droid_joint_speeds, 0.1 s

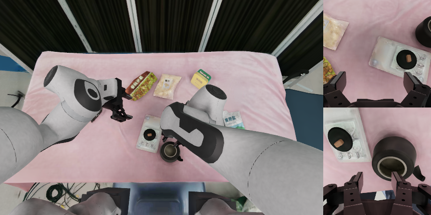R joints 22 -8 2 -157 38 134 -32, 290 -41 119, -29 35 -89, -37 -90 -23, 42. L joints -20 -9 16 -152 -48 140 71, 418 140 165, 7 -52 -85, -99 -14 0, 82. Camera 151 -7 858, 37 2 -93, 5 -100 0

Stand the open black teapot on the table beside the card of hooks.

done
